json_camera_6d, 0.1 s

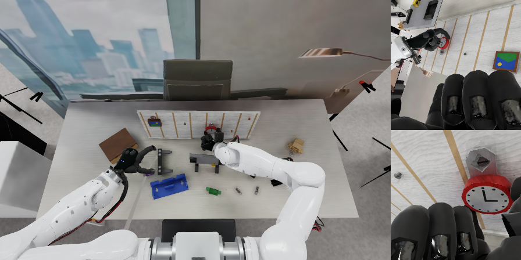R 76 3 1207, 14 -81 57, 81 -24 -54, 53, tips -33 -112 199, -22 -182 201, -19 -118 105, -9 -115 98, 5 -116 88. L -190 129 1009, 86 18 47, 3 -95 32, 71, tips -51 106 205, -36 193 200, -13 122 113, 1 121 103, 13 122 90. Camera 1233, -2 -45 -89
{"right": {"position": [0.076, 0.003, 1.207], "rotation": [-0.572, -0.540, -0.618, 0.807, -0.239, -0.539], "gripper": 0.053, "thumb": [-0.033, -0.112, 0.199], "index": [-0.022, -0.182, 0.201], "middle": [-0.019, -0.118, 0.105], "ring": [-0.009, -0.115, 0.098], "little": [0.005, -0.116, 0.088]}, "left": {"position": [-0.190, 0.129, 1.009], "rotation": [-0.502, 0.258, 0.825, 0.032, -0.948, 0.315], "gripper": 0.071, "thumb": [-0.051, 0.106, 0.205], "index": [-0.036, 0.193, 0.200], "middle": [-0.013, 0.122, 0.113], "ring": [0.001, 0.121, 0.103], "little": [0.013, 0.122, 0.090]}}

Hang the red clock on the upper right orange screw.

{"right": {"position": [0.078, 0.005, 1.208], "rotation": [-0.573, -0.543, -0.614, 0.806, -0.239, -0.541], "gripper": 0.010, "thumb": [-0.033, -0.112, 0.199], "index": [-0.022, -0.182, 0.201], "middle": [-0.019, -0.118, 0.105], "ring": [-0.009, -0.115, 0.098], "little": [0.005, -0.116, 0.088]}, "left": {"position": [-0.190, 0.128, 1.009], "rotation": [-0.502, 0.257, 0.826, 0.031, -0.949, 0.315], "gripper": 0.073, "thumb": [-0.050, 0.106, 0.205], "index": [-0.036, 0.192, 0.200], "middle": [-0.013, 0.122, 0.113], "ring": [0.001, 0.121, 0.103], "little": [0.013, 0.122, 0.090]}}
